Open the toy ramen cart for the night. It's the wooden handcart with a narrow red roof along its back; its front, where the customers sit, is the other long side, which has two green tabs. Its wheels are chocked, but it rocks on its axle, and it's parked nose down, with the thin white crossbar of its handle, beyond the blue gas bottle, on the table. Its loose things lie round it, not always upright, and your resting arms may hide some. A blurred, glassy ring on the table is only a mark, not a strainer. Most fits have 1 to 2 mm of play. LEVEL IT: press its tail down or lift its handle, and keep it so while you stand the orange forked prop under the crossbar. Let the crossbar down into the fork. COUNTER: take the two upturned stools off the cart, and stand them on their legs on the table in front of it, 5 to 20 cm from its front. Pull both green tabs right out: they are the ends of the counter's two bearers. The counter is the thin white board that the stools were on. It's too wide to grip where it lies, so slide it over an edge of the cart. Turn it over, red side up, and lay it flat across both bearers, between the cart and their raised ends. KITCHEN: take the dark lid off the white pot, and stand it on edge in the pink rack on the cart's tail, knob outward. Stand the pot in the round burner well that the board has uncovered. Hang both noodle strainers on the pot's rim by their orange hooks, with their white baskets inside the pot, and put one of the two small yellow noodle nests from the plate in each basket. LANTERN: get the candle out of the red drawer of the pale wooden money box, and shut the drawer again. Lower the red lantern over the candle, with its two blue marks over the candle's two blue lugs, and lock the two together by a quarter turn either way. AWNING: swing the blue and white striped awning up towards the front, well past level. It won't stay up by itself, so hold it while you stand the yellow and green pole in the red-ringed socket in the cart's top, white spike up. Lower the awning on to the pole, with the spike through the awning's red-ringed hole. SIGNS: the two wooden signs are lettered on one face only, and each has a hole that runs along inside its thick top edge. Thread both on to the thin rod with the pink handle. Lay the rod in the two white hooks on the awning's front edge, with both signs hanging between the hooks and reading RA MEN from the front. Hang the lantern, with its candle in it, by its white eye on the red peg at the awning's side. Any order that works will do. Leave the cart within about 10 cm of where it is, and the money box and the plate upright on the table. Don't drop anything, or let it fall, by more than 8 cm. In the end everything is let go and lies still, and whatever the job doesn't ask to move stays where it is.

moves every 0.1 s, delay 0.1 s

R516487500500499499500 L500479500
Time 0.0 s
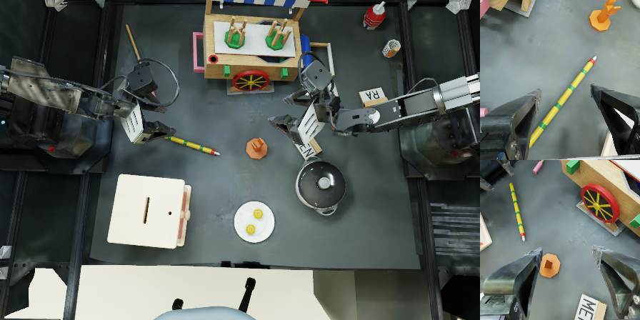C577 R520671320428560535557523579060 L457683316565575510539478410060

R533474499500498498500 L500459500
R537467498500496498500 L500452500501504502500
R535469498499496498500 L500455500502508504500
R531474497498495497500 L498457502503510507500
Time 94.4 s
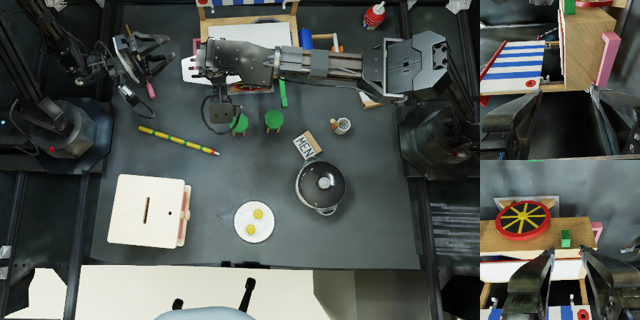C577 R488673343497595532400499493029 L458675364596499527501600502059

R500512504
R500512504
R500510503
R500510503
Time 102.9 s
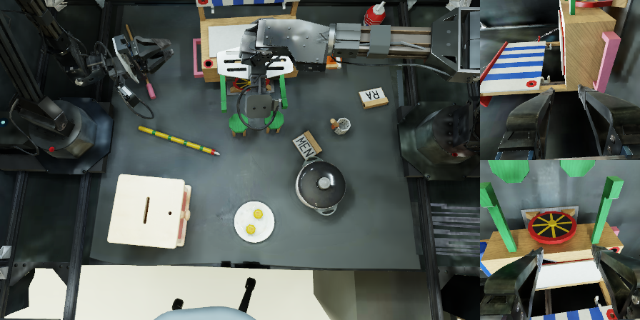C577 R506668343486598517401487492058 L457675363596498527501600503028

R526494529493500504500
R524494527493501504500
R525496528493501504500
R525496529492500504500
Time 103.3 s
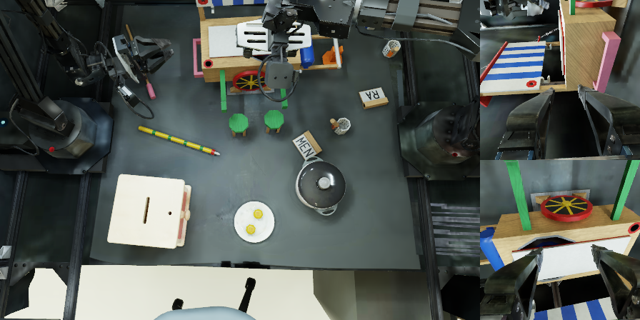C577 R514666354481598509402482492058 L457675363596498527501600503028

R524496527493501504500
R522496524493501504500
R519497519494501503500
R516498515495501503500
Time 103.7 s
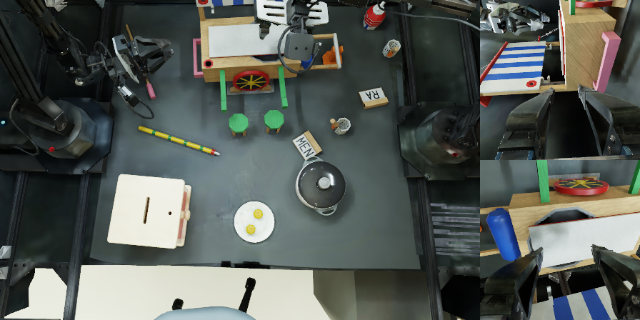C577 R520665363477597502403477492058 L457675363596498527501600503028

R513498511496501502500
R512499508496501502500
R510499506496500501500
R508500503497500500500
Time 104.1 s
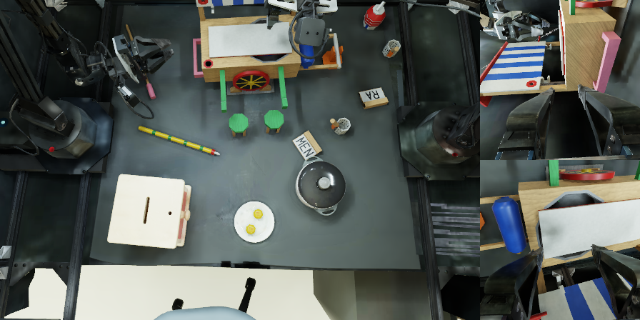C577 R524664368474596499404474493058 L457675363596498527501600503028

R506504500
R502506498
R502509497
R502511496
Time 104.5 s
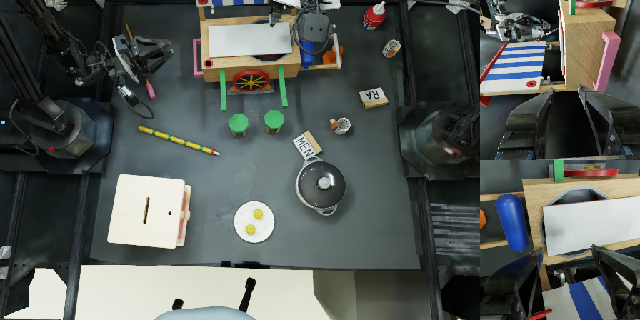C577 R525664369473596498404473493058 L457675363596498527501600503028

R502509497
R502507496
R503506496
R502506496
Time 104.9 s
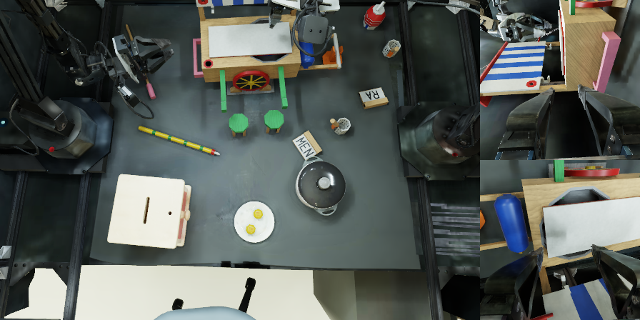C577 R525665369473596498404473493058 L457675363596498527501600503028

R502505496
R502505496
R502504498
R501503499
R501502500
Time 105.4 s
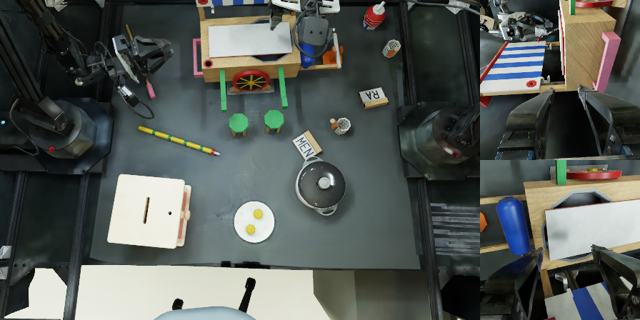C577 R526666368473596497404473493058 L457675363596498527501600503028

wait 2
R500511500
R500520500
R500519500
R500514500
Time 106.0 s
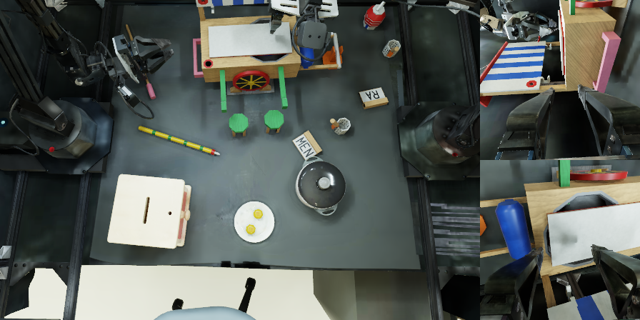C577 R526671368474596497404474494058 L457675363596498527501600503028

R498507500
R497503500
R494501500
R492501500
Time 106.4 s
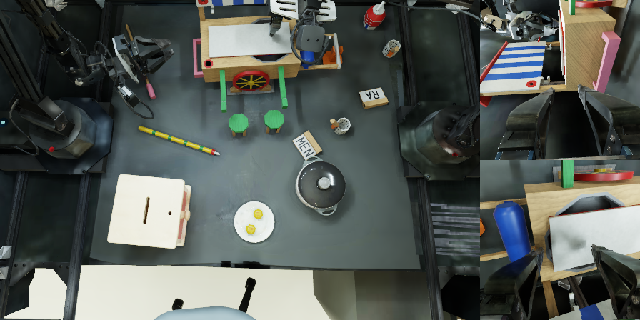C577 R525673368474596497404474494059 L457675363596498527501600503028

R486502499
R481502497
R478502496
R476502495
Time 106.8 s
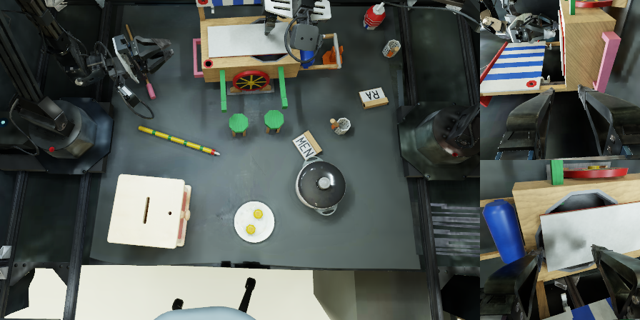C577 R522673369474596497404474495059 L457675363596498527501600503028

R482499496
R484496497
R485495499
R485495499
